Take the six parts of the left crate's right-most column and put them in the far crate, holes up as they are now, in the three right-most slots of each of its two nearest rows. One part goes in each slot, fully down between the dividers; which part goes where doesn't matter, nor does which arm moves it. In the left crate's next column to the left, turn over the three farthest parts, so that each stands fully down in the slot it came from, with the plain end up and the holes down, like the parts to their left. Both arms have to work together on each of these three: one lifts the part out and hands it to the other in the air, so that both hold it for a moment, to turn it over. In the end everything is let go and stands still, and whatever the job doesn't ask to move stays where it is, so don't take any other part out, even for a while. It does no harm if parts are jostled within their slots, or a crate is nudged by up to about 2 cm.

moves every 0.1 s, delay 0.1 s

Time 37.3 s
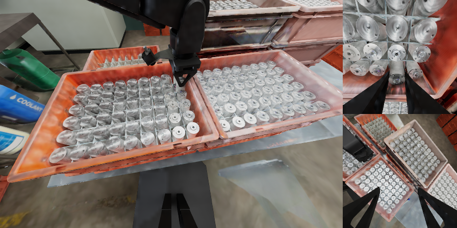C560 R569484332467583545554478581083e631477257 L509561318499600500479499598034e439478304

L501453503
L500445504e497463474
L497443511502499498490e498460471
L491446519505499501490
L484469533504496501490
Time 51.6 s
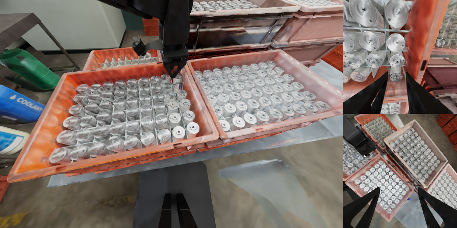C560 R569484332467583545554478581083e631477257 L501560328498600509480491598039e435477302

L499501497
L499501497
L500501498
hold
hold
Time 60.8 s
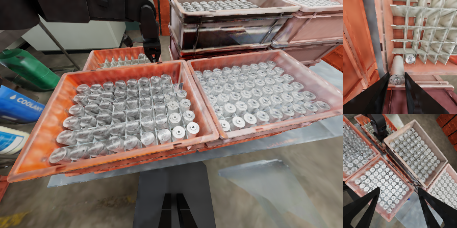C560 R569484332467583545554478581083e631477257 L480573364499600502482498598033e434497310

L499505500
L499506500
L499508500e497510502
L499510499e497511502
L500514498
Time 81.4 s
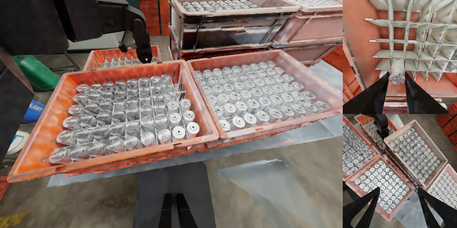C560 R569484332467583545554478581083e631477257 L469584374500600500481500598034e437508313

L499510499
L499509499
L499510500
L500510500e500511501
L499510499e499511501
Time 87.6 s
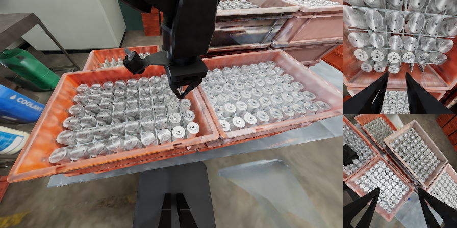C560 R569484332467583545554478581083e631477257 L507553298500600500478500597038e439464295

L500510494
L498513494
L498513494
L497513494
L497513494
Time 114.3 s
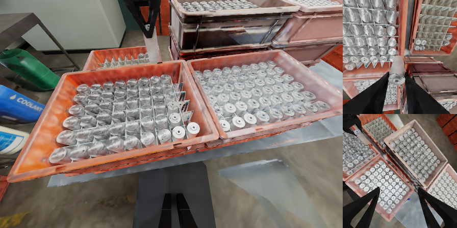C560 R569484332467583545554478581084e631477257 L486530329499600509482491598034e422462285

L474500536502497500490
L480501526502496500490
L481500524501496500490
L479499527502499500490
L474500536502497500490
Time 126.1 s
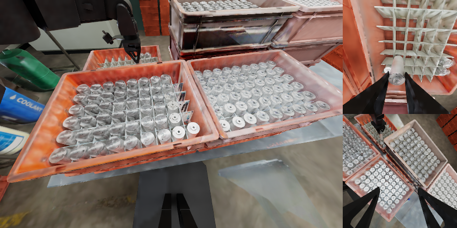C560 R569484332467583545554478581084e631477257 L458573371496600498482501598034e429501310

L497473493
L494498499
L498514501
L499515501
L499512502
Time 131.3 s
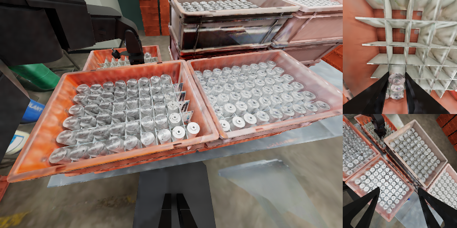C560 R569484332467583545554478581084e631477257 L457591372496600499482500598034e430512312

L501507501
L501507501
L501504500
hold
hold
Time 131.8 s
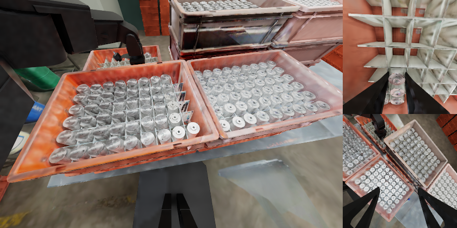C560 R569484332467583545554478581084e631477257 L458594372496600499482500598034e431513312

hold
hold
L501500500500500499514
L501500500500500500505
L500499500
L500498500
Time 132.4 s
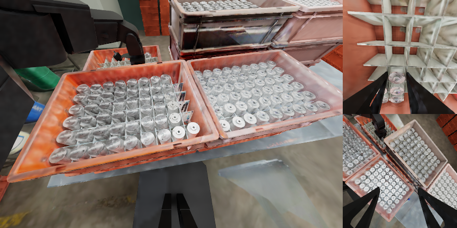C560 R569484332467583545554478581084e631477257 L458593372497600500482500598040e431513312

L499481500
L499465500
L500445503
L498435504
L496435502501500500500
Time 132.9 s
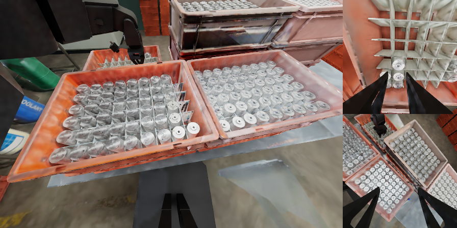C560 R569484332467583545554478581084e631477257 L459580372497600498481501598039e430506311

L497437500
L502443490500500500500
L507447479e495453482
L511467469e491457480
L510483465500502504500
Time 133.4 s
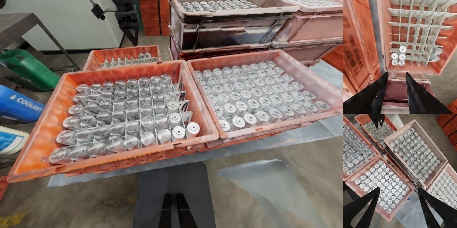C560 R569484332467583545554478581084e631477257 L463552368501600498479502598039e428490306

L514495461497502501500
L507501471497502501500
L509498473
L512498470499501501500
L514499461498502501500
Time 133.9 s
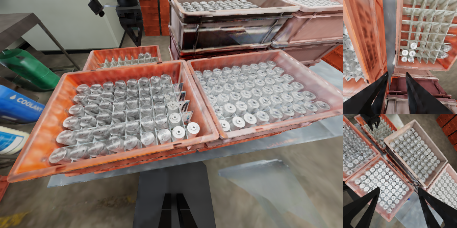C560 R569484332467583545554478581084e631477257 L470548355500600497479503598039e424480300

L509501472
L508501471
L511501470
L514499462498502501500
L509499472
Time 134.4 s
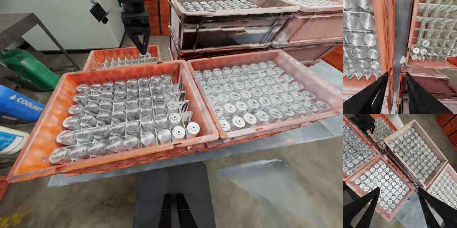C560 R569484332467583545554478581084e631477257 L477548341500600496479504598039e421476296

L509501473
L512500469499500500500
L515499461e497492493
L509499472e497496495
L512499472499502499500
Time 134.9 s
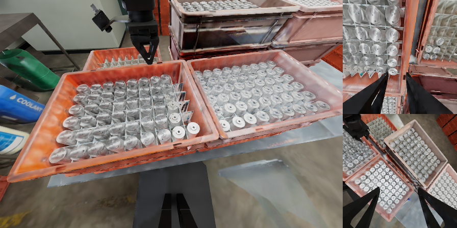C560 R569484332467583545554478581084e631477257 L484549328499600494480505598039e421472293

L514499469
L517498462499502500500
L511497472499503500500
L513499472499503501500
L516498469
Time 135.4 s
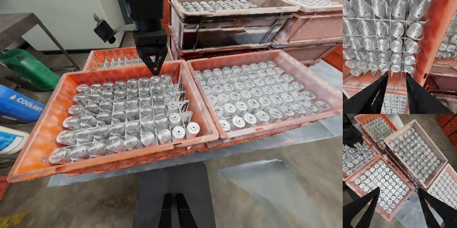C560 R569484332467583545554478581084e631477257 L489549316501600492478508597039e422469292

L519498462500504501500
L512498472500504500500
L511499473
L514499469
L518498462500503501500
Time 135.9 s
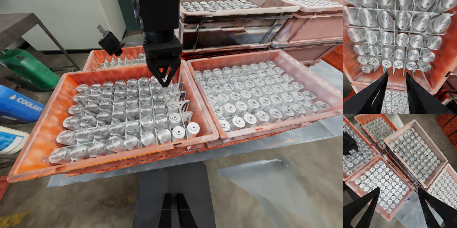C560 R569484332467583545554478581084e631477257 L497549303503600491477509597039e427466291

L511499471499504501500e513494500
L510500474500503501500e513495500
L514500470
L517501461499503501500
L510500472500504501500
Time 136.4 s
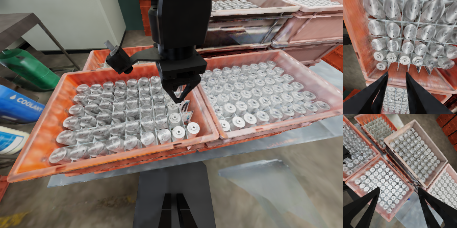C560 R569484332467583545554478581084e631477257 L505548289504599490477511597039e435462292

L508506477501503501500
L509512478
L509514474500503502500
L506512478499503502500
L502507486
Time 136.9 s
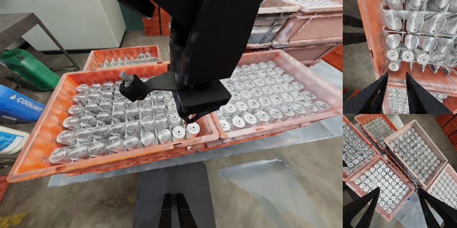C560 R569484332467583545554478581084e631477257 L511552279504599491478510597039e445460293

L500509492
L499512496
L497515496
L496514496
L495514497
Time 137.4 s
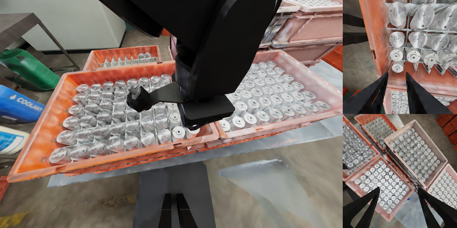C560 R569484332467583545554478581084e631477257 L513555277504599490479510597039e449461294

L496513498
L496513497
L496512497e509502502
L496510497e507500500
L494507498
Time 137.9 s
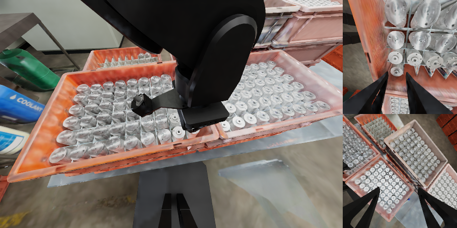C560 R569484332467583545554478581084e631477257 L513559277504599490479511597039e451463296

L495504498
L496503498
L496503499
L496503499
L497503499
L498502499
hold
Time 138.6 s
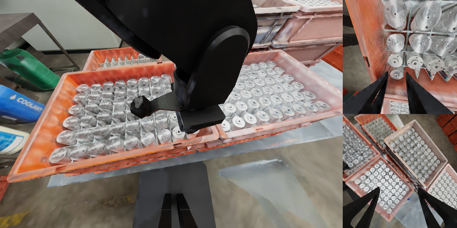C560 R569484332467583545554478581084e631477257 L512560276503599490479511597039e452463296

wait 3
L499503499
L498505498
L498507498
L499508498
L500509499
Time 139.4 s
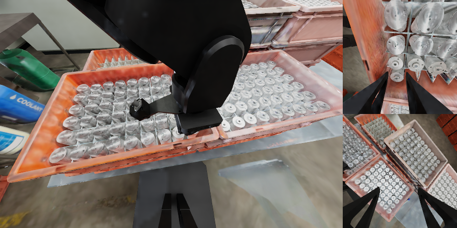C560 R569484332467583545554478581084e631477257 L511561276503599490479510597039e453463296

L500510498
L501509499
L502509499
L506507500
L508505501
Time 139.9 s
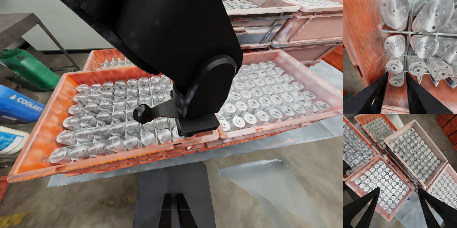C560 R569484332467583545554478581084e631477257 L512565275502599490480510597039e455465298

L508503502
L510501504
L511501504
L511500504
L509500503
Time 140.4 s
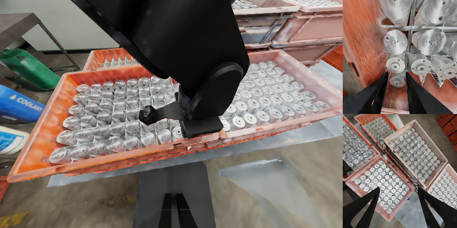C560 R569484332467583545554478581084e631477257 L514566275501599490481510598039e458466298

L508500503
L506500502
L505500502
L505500502
L505500502
L505500502
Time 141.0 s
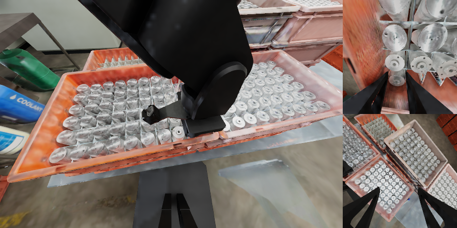C560 R569484332467583545554478581084e631477257 L515566276501599490480510598039e459466298

L503500501
L502499500
hold
hold
hold
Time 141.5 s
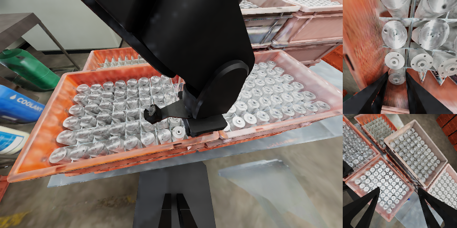C560 R569484332467583545554478581084e631477257 L516566276502599490480511597039e459467299

hold
L501500501500500500479
L501501501500500500479
L501501501500499500484
L501500500500500500484
L501494500500500500484
L501487500
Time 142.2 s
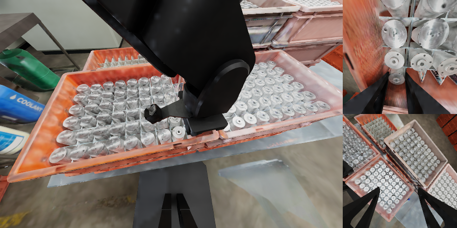C560 R569484332467583545554478581084e631477257 L516566276502599489480511597035e459466298

L502468502
L502452504
L501439508504499498490
L502437507504499497490
L496441516505499497490
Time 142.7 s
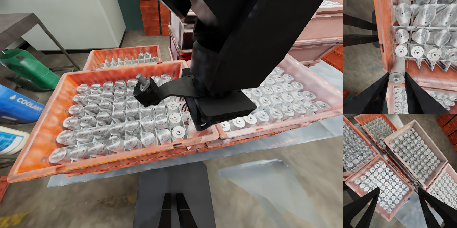C560 R569484332467583545554478581084e631477257 L515548275500599487481513597035e451458292

L490445526506499498490
L485464534506497498490
L485480537506497497490
L480492534504498499490
L485497524502497500490e487497491
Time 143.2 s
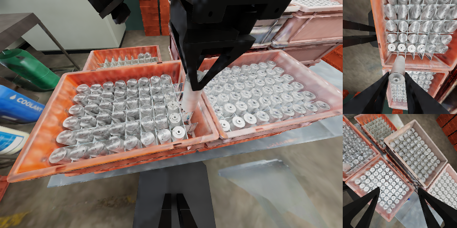C560 R569484332467583545554478581084e631477257 L510530286501600494483506598034e436454283

L485499524501497500490e490497492
L481499530504498501490
L478495537505497500490
L483495525503496499490
L485498525502497499490e492497492
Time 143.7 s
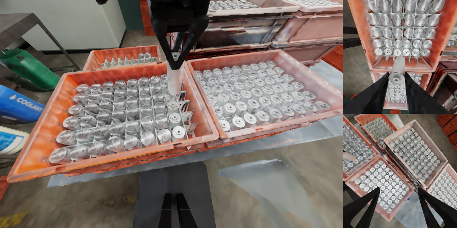C560 R569484332467583545554478581084e631477257 L502530298500600497482503598034e429455282

L481501528503499501490e494498493
L475498538505496501490
L483493526504497499490
L484496525503497499490
L480499529503499501490
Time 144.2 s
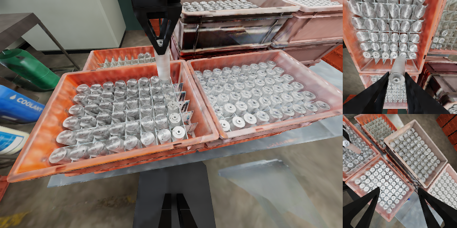C560 R569484332467583545554478581084e631477257 L494530310500600502482499598034e425456281

L475500536502497500490e489507501
L482500526501496500490e493503499
L482499526503496500490
L480499529504499500490
L475499535503497499490
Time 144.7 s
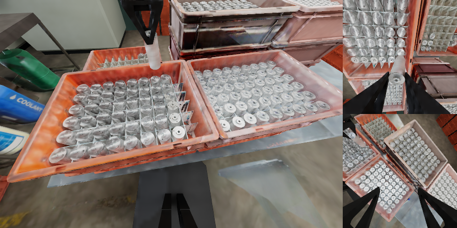C560 R569484332467583545554478581084e631477257 L487530322499600506483494598034e422459282

L481499525502496500490
L482499525502497500490
L480499528503499501490
L474500536503497500490
L480500525502497500490
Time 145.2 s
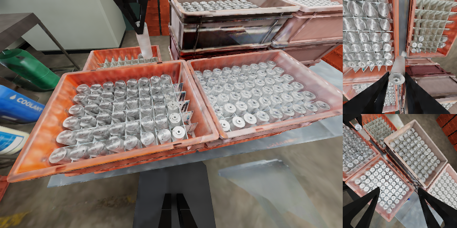C560 R569484332467583545554478581084e631477257 L479530334498600510483490598034e419463285

L480499525502496499490
L478500528503498500490
L474501536503497500490
L480500525502497500490
L482507523500497500490
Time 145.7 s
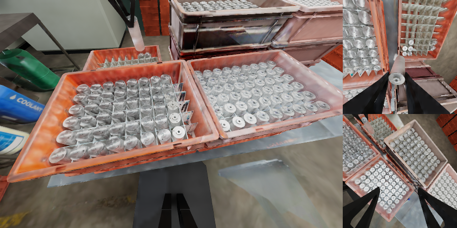C560 R569484332467583545554478581084e631477257 L470531347498599513482487598034e418468288

L481513524497499500490
L477520531496497499490
L482513522498496500490
L490516514497498500490
L494524510494501499490
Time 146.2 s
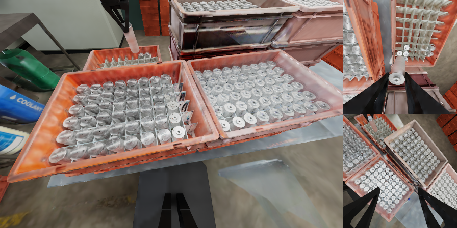C560 R569484332467583545554478581084e631477257 L462538357500600507480493598034e418475294

L493536512491500499490
L494525508494498499490
L496522505497498500490
L498523503498500500490
L499534501496500500490
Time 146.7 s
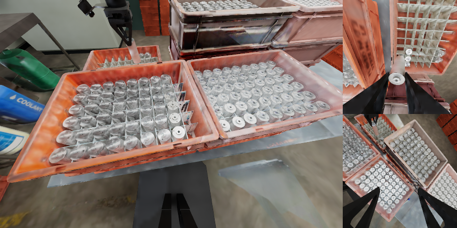C560 R569484332467583545554478581084e631477257 L460551360501600498481502598034e421483300

L500528499496500500490
L500520500
L499516503
L499518502e496515504
L499519500e495517504
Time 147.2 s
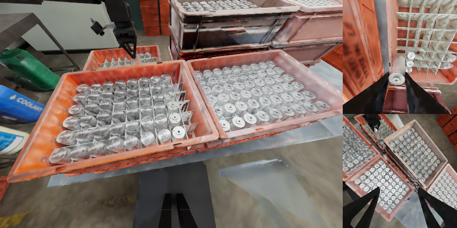C560 R569484332467583545554478581084e631477257 L459563360501600494481506598034e422490303

L502512499
L500505502
L501502503
L500504503
L500506502
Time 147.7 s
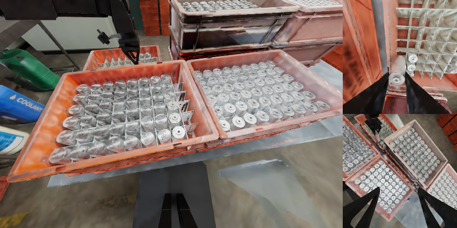C560 R569484332467583545554478581084e631477257 L460570360501600493481507598034e421495305

L500505502
L500504503
L500501503
L500498503
L501496502
